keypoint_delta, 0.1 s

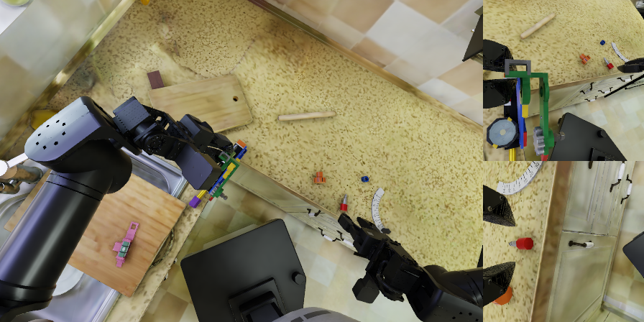R 455 737 -23, 13 87 47, -96 -1 27, 50. L 50 586 137, 62 79 1, -55 45 -70, 6. Camera 799, 14 97 19, 99 -14 0

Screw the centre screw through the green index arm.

R502511505493501502503501498 L500500500503497504497503496
